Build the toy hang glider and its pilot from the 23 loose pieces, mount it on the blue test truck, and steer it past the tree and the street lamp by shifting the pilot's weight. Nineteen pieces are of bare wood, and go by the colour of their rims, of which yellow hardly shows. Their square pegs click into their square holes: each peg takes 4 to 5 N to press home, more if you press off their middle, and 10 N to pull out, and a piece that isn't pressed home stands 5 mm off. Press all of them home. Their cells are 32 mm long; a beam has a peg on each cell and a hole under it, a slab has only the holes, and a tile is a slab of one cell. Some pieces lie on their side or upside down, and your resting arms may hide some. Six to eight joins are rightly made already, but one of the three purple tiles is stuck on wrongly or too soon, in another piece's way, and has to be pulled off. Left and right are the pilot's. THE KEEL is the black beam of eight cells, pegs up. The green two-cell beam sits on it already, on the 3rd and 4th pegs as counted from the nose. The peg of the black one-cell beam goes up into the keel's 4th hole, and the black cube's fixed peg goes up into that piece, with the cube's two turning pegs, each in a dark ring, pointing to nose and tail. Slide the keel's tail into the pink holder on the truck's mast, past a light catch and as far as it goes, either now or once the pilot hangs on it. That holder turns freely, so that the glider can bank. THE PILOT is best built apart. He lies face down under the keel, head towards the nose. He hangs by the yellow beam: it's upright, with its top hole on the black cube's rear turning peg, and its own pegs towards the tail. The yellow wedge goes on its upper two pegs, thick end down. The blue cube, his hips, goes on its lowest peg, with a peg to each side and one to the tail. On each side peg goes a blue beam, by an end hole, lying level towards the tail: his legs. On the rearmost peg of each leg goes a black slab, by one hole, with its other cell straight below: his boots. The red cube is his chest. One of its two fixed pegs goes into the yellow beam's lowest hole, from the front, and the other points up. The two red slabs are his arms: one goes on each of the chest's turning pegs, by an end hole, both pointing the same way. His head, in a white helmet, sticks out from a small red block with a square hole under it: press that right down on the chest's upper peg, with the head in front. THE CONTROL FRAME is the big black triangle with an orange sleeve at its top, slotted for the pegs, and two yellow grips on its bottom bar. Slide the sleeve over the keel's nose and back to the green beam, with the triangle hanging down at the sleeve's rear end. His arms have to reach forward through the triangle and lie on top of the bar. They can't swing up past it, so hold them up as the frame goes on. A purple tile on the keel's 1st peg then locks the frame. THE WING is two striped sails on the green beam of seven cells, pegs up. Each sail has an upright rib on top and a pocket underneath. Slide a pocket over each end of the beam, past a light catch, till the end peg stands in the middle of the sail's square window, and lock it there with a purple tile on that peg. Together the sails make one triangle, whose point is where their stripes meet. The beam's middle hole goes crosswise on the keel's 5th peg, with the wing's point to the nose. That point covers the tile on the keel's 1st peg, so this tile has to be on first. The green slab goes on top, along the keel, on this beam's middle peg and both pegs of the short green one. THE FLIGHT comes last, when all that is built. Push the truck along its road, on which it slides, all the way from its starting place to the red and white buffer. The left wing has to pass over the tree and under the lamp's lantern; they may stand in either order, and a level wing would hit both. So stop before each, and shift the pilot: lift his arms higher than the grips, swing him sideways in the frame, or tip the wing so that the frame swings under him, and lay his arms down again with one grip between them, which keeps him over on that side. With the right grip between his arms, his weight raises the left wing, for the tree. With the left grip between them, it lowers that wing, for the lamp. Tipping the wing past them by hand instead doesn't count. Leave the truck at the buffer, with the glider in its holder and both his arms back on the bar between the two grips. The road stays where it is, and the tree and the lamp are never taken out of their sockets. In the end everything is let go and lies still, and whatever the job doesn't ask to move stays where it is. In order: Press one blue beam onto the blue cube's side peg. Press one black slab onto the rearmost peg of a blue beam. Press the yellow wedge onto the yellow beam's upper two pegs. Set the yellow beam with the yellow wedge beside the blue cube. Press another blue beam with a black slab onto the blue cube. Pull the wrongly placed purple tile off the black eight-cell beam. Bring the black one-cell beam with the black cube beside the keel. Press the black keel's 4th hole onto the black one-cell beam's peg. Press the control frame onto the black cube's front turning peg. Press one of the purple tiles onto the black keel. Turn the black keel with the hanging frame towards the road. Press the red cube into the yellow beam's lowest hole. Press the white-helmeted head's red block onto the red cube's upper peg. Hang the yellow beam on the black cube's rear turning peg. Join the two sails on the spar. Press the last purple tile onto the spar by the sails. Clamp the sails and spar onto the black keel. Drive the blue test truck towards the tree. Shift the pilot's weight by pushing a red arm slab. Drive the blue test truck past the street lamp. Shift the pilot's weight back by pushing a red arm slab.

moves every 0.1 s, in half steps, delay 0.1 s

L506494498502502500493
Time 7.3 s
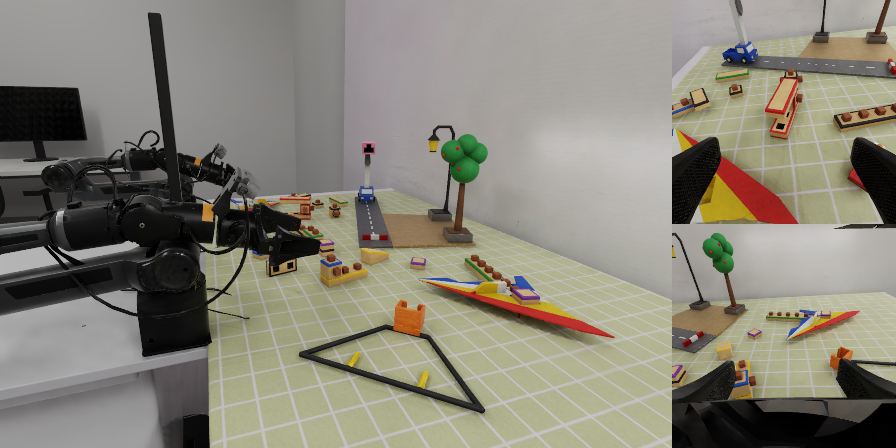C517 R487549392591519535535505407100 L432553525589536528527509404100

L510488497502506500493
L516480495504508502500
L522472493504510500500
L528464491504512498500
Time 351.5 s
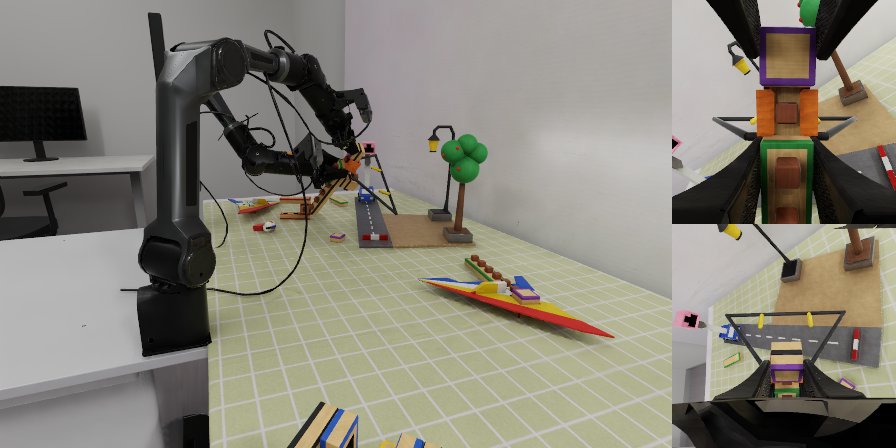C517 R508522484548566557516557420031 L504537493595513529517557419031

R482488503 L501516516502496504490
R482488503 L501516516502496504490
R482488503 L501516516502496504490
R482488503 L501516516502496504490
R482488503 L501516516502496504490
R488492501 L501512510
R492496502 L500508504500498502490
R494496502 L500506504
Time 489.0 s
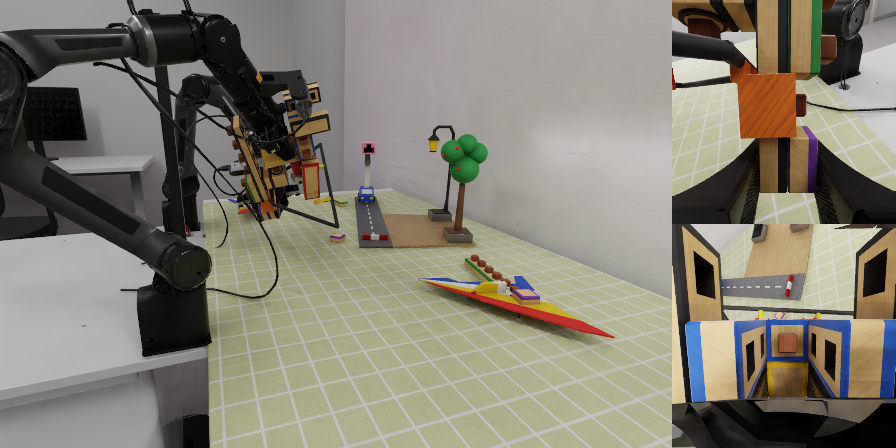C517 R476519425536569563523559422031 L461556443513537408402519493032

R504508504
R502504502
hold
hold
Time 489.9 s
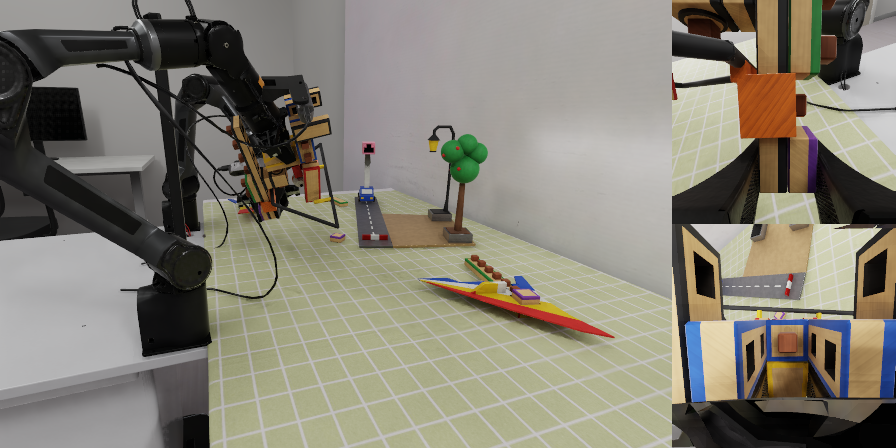C517 R476521427535569563523559422031 L461556443513537408402519493032

R502508506
R502506504
R502506504
R502504504
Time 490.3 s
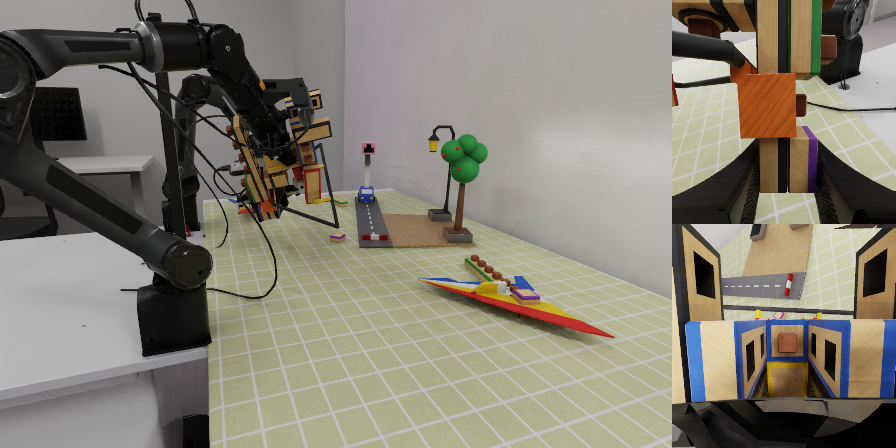C517 R476522427536569563523559422031 L461556443513537408402519493032

R502502502
hold
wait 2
R498512502496498504490 L492482492494506494490
R496522504494498508490 L485464481489510489490
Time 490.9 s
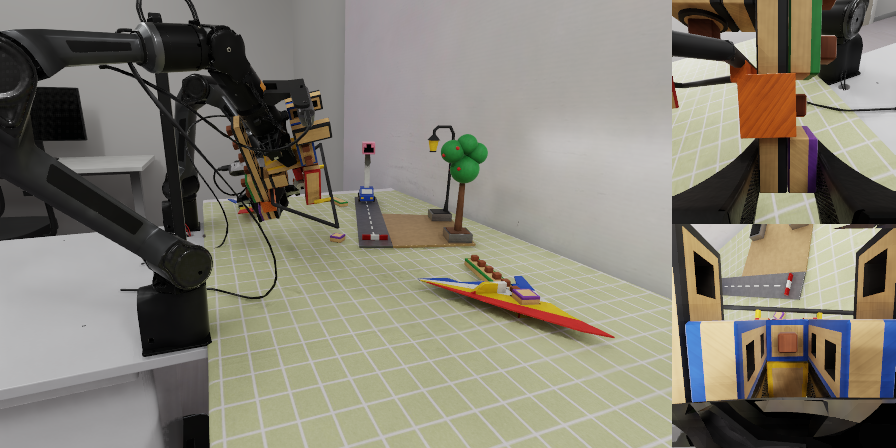C517 R476522427535569563523559422031 L461556443513537408402519493032

R496530506492498508490 L479448475485514485490
R496540506489498509490 L474434469479520481490
R494540504489498511490 L474432469481520481490
R494542500489498511490 L476430469481518477490
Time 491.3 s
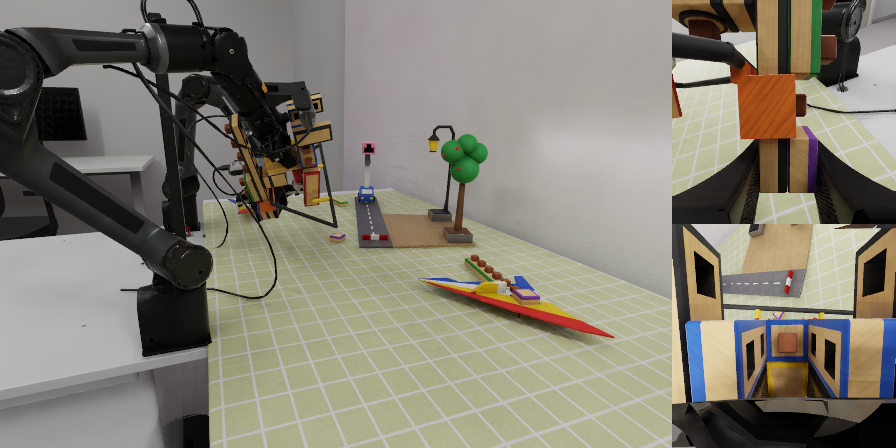C517 R476523428534570562523558422031 L460556443513536408402519494032

R494540500489498511490 L476430469481518479490
R494538500489498509490 L476430469481518479490
R494538500489498509490 L476430469481518479490
R494538498489498509490 L476430469481518479490
R498524498494500506490 L483450479487514485490
R500514498498500502490 L491468488490508491490
R502510498 L493472488492508494490
R500506498500500500490 L496482494494504496490
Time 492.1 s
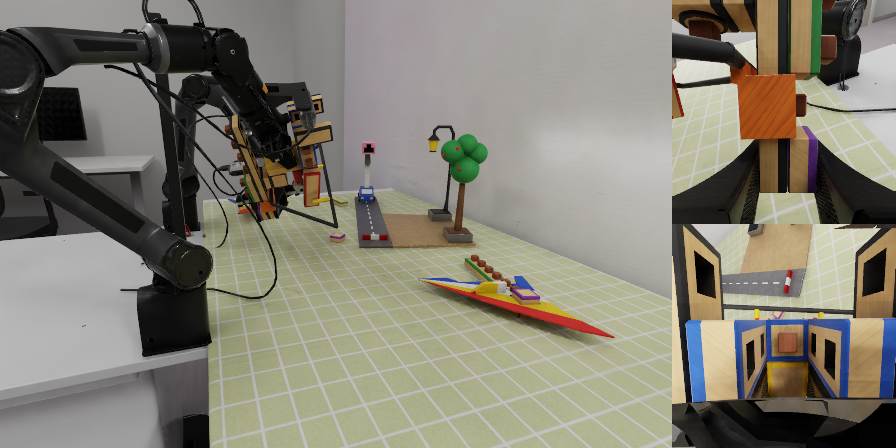C517 R476523428534570562523558422031 L461556443513537408402519494032

R500502498 L500492498498502496490
R500500498500500498490 L502498502500500498490
R500498498 L504504504502498498490
R500496498502500498490 L506508506504498500490
R502496498 L508512506504496500490
R502494500 L508516508506496500490
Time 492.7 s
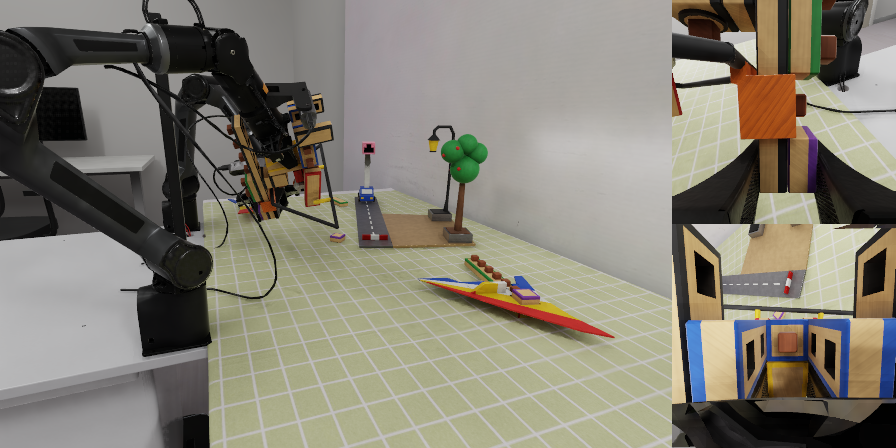C517 R476523429535570562523558422031 L461556443513537408402518493032

R502494498502500498490 L509522511508494502490
R502492498 L511526515510494503490
R502492498 L509526514510494503490
R502492498 L509524512508494502490
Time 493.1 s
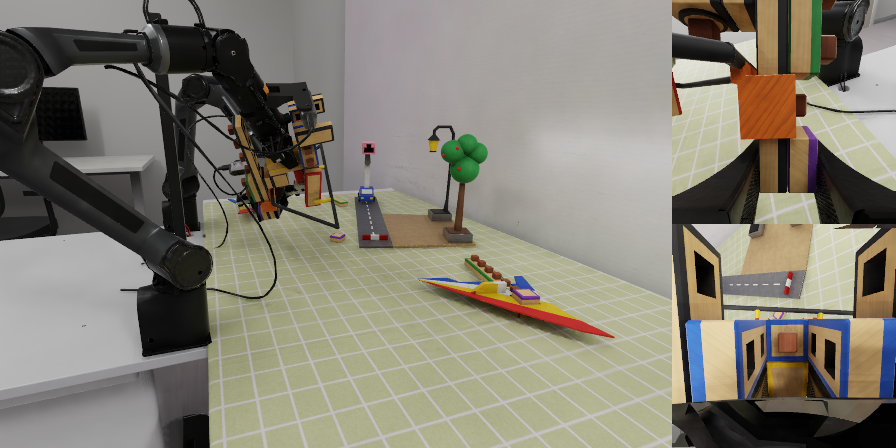C517 R477523429535570563523558422031 L461556443513537408402518493032

R500492498 L509524512508494502490
R500492498 L509524512508494502490
R500492498 L509524512508494502490
R500492500 L509524512508494502490
R500492500 L509524512508494502490
R500492500 L509524512508494502490
R500492500 L509524512508494502490
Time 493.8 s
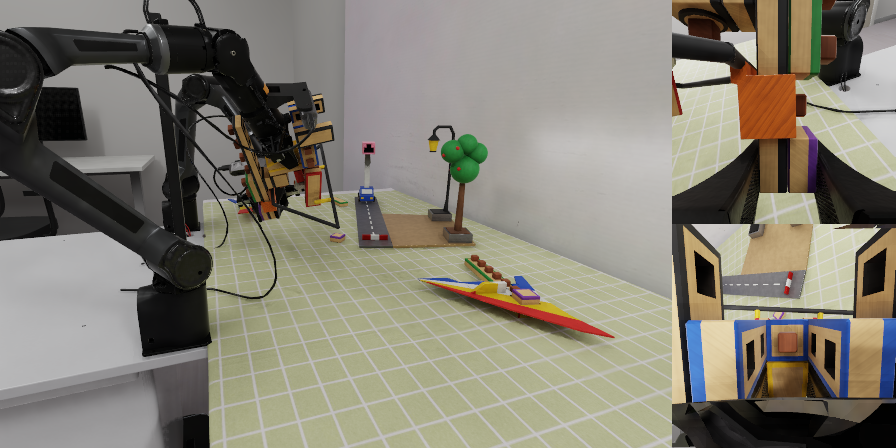C517 R477523429535570563523558422031 L461556443514536408402518493032

R500492500 L507524512508494502490
R500492500 L507522512508494504490
R500492500 L507522512508494504490
R500492500 L507524512508494504490
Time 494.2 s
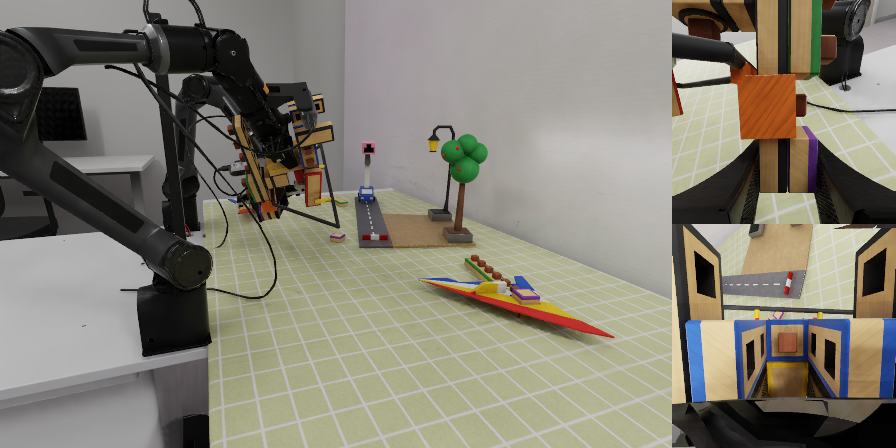C517 R477523429535570563523558422031 L461556443514536408402519493032

R500494500 L507522512508494504490
R500494500 L507522512508494504490
R500494500 L507524512508494504490
R500494500 L507524512508494504490
R500494500 L507522512508494504490
R500494500 L507524512508494504490
R500494500 L507524512508494504490
R500496500 L505524512510494507490
L505524512510494507490
L505524512508494506490
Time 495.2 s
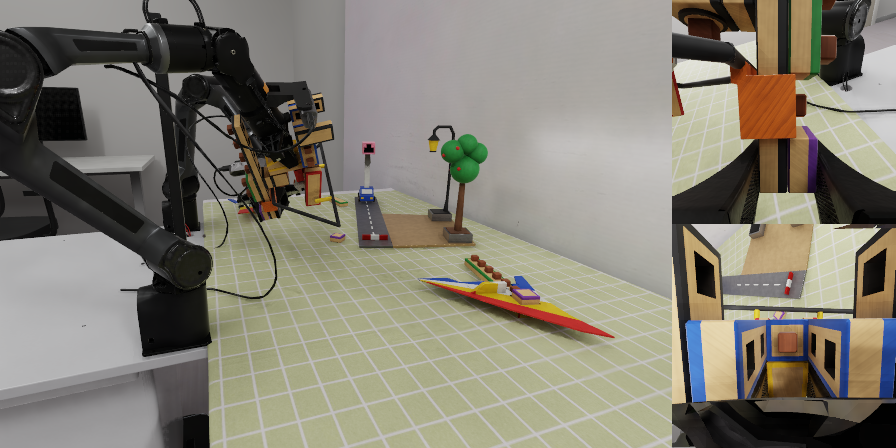C517 R477523429535570563523558422031 L461556443514536408402520492032

L505524512508494506490
L505524512510494507490
R500498500502502498532 L505524512510494507490
R500496500502502498532 L505524512510494507490
R500498500500500498526 L505524512508496506490
R498512500498500502507 L502512506
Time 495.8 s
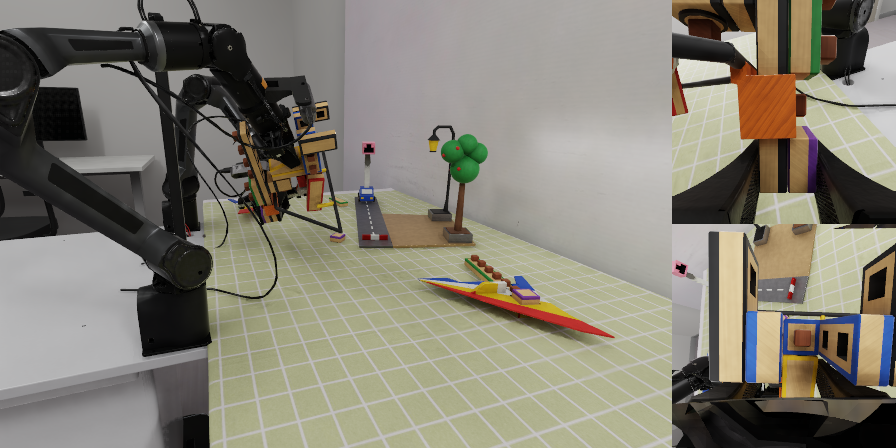C517 R477520428537568564523560423058 L462558445515539409402517491032

R498518500
R496518500496498504500
R496518502496498504500
R496520502496498504500
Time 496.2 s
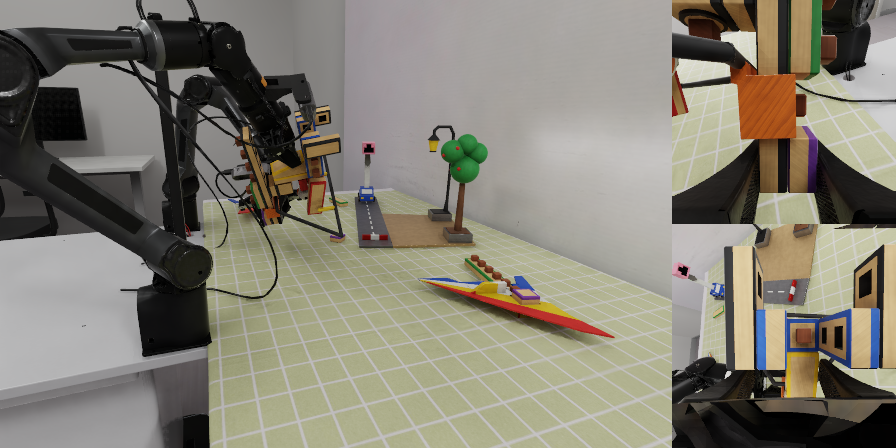C517 R477520428538567564524560423062 L462560445515540410402517491032

R496520502496498504500
R496520500496498504500 L500496498
R494528498492498508500 L498486496498502494490
R494532498492498508500 L500482494496502494490
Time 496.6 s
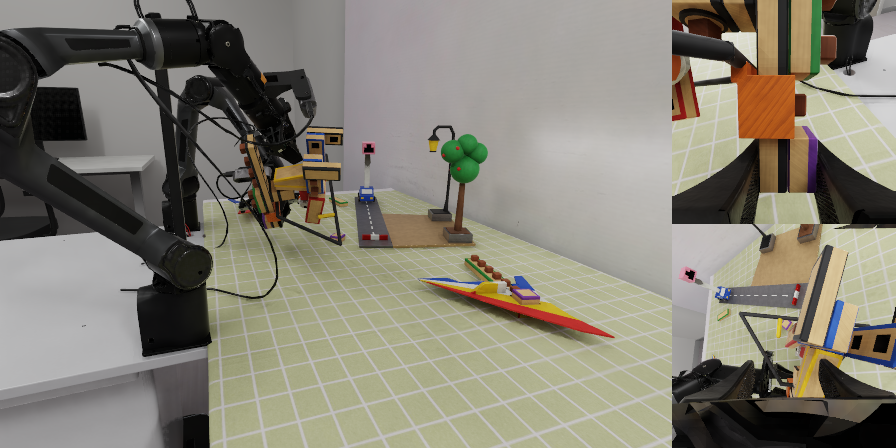C517 R478518429539565565525561425062 L462562446515543411401514490032

R492534498492498508500 L500482494496502494490
R492536498489498509500 L498482494496502494490
R492536498489498509500 L498482494496502494490
R492536498491498510500 L500480494496502494490
R492538498491498510500 L500480494494502494490
R492538498489498509500 L500480494494502494490
R492538498489498509500 L500480494494502494490
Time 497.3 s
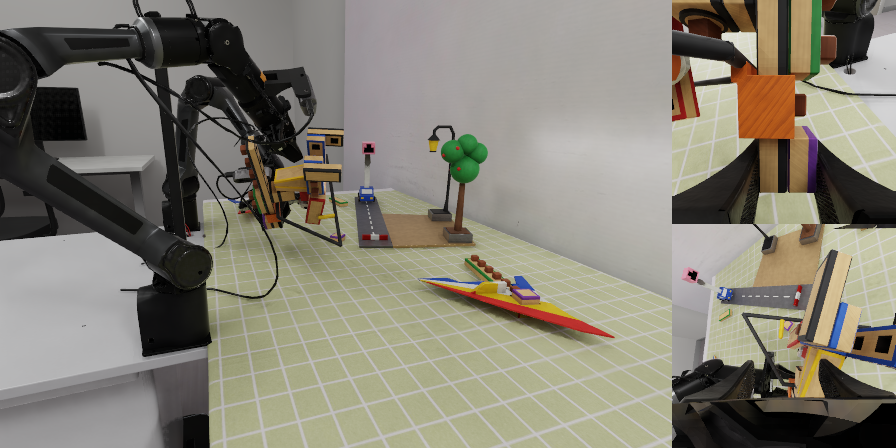C517 R478517429539564566525561425062 L462562446515543411401514490032

R492538498489498509500 L498480494494504494490
R492538498491500510500 L498480494494504494490
R492538498491500510500 L498480494494502494490
R492538498489500509500 L498480494494502494490
R494538496489498509500 L498480494494504494490
R496538494489498509500 L500480494494502494490
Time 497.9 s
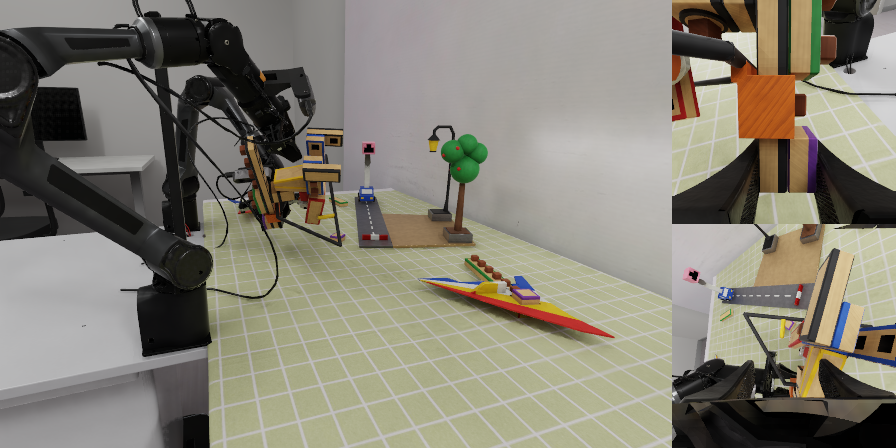C517 R478517429539564566525562425062 L462562446515543411402514490032

R494538496489498509500 L500480494494502494490
R492540498489498509500 L500480494494502494490
R492540498489498509500 L500480494494502494490
R492540496489500509500 L500480494494502494490
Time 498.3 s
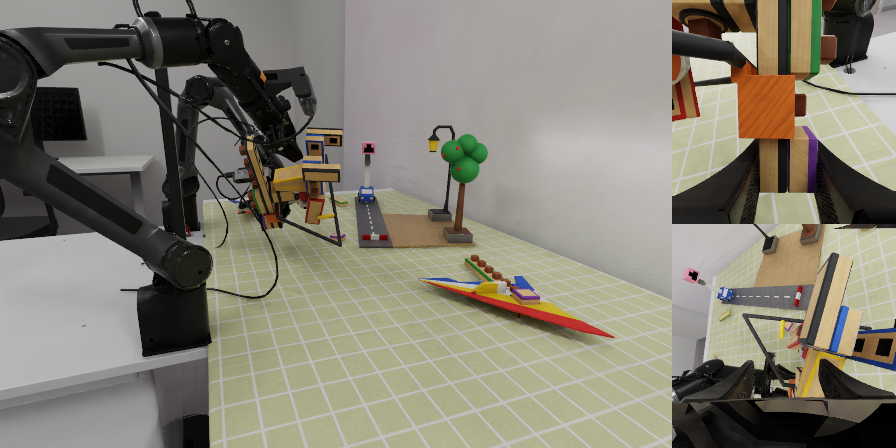C517 R478517429539564566526561425062 L462562446515543411402514490032

R492540496489500511500 L500480494494502494490
R492540496489500511500 L500480494494502496490
R494538496489498509500 L498480494494502496490
R492540496489498509500 L500480494494502496490
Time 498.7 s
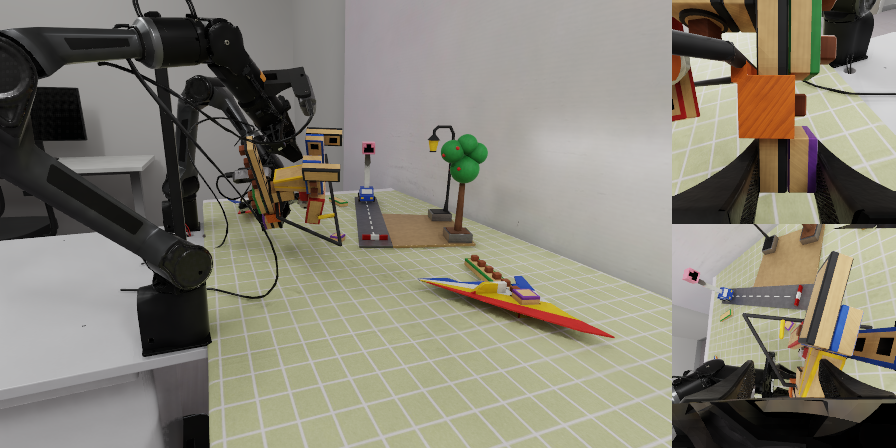C517 R478517429539564566525561425062 L462562446515543411402515490032

R492540498489498509500 L500480494494502496490
R492540496489498509500 L500480494494502496490
R492540496489498509500 L500480494494502496490
R492540498489498509500 L500480494494502496490
R492540496489498509500 L500482494496502496490
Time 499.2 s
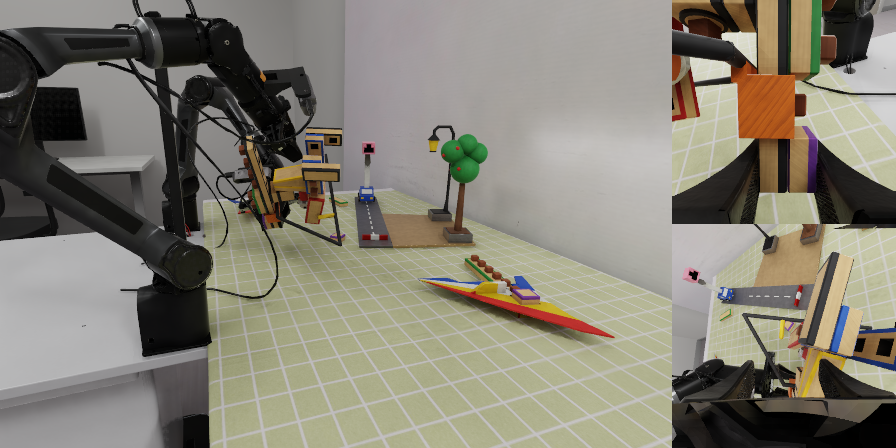C517 R478517429539564566526561425062 L462562446515543411402515490032

R492540496489498509500 L500484496
R492540496489498509500 L502488496
R492540496489498509500 L502492496
R492540496489498509500 L502492498
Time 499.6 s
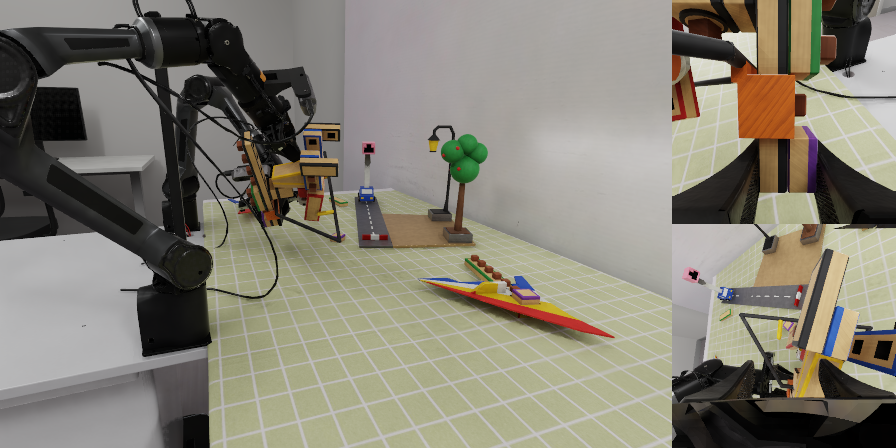C517 R478517429539564566526561425062 L462561446515542411402515490032

R492536498491500510500 L502492498
R494534498491500510500 L502492498
R494532498491500510500 L502494498
R494532496492500508500 L502494498
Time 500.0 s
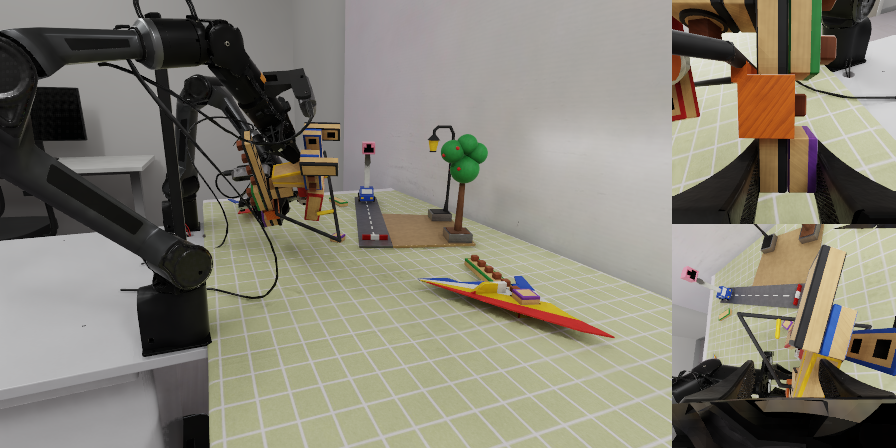C517 R478518429539565566525561425062 L462561446515542410402516490032

R494530496492500508500 L502494498
R494532496492500508500 L502494498
R494532496492500508500 L502494498
R494532496492498508500 L502494498
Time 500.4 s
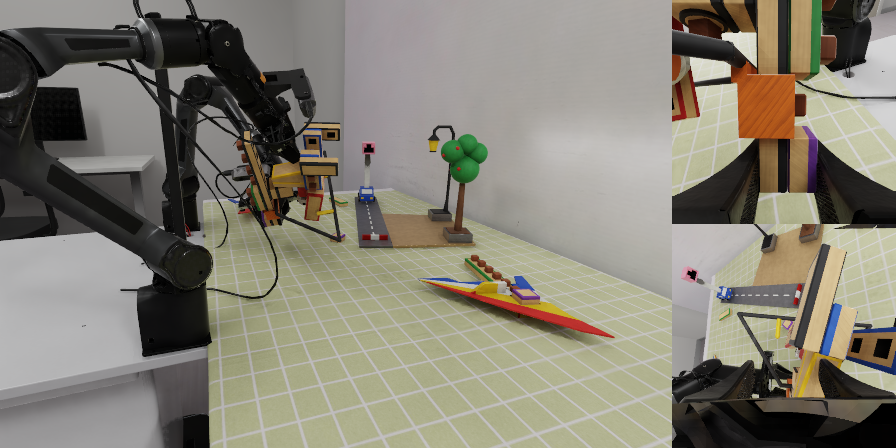C517 R478518429539565566525561425062 L462560446515542410402516490032

R494532496492498508500 L502496498
R494532496492498508500 L502496498
R494532496491500510500 L502498500
R494534498491500510500 L502498500
R494534498491500510500
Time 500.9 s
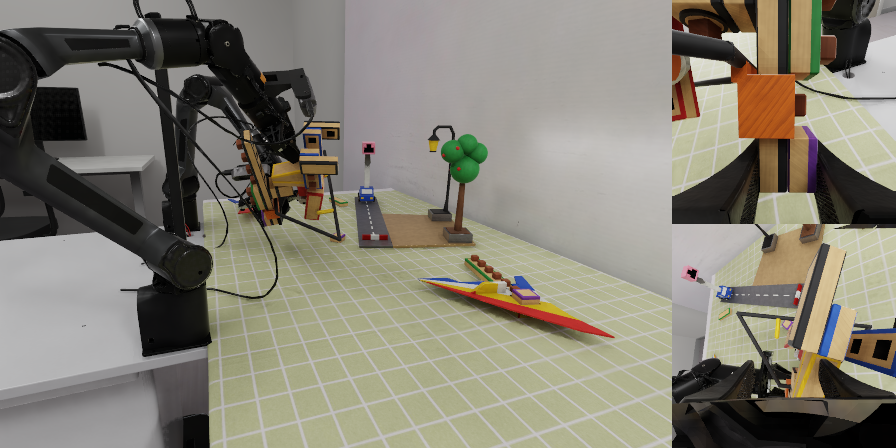C517 R478518429539565566526561425062 L462560446515542410402516490032

R494532496491500510500
R494532496492500508500
R492530496492500508500
R494532496492500508500
R494532496491500510500
R494532496492500508500
R494532496492498508500
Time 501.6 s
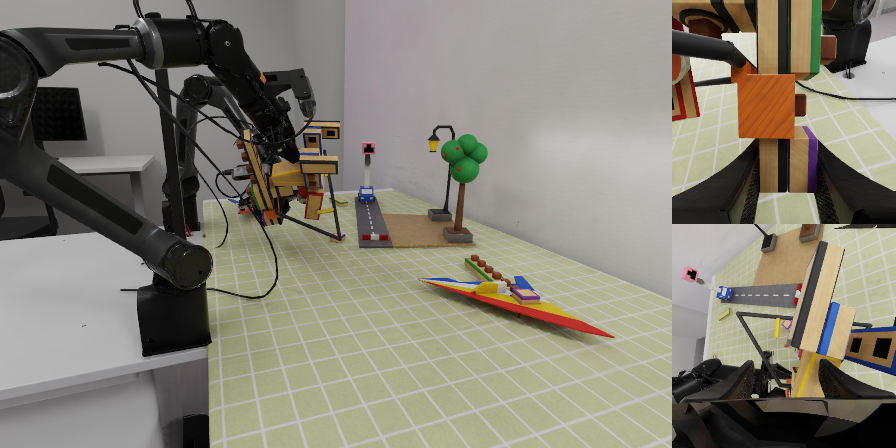C517 R478518429539565566525561425062 L462560446516541410402516490032

R494532496492498508500
R487500483496498504500
R480466469500500502500
R470448466504500504500
R463444470508498506500
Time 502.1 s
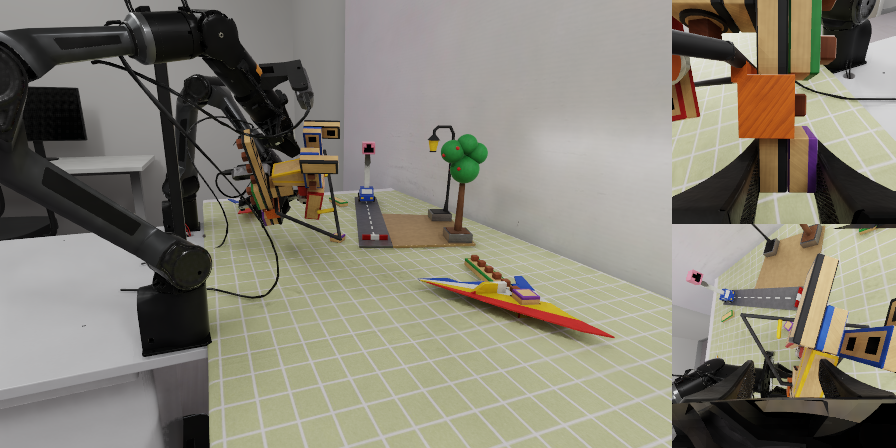C517 R477513426541563567526562426062 L462560446516541410402516490032

R456438498521496515500
R451428523533492520500
R445414551545488526500
R443404563550484531500
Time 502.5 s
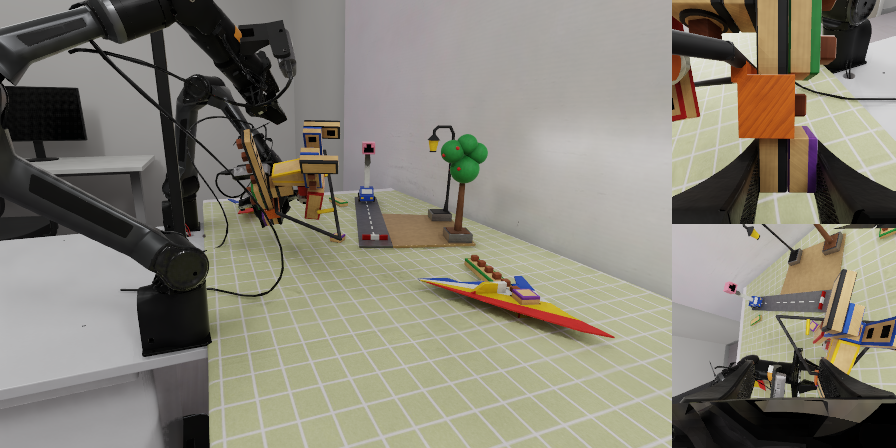C517 R471497426539552577525574438062 L462560446516541410402516490032

R444402567550482539500
R450404570548480541500
R459418564540480540500
R465430558534480540500
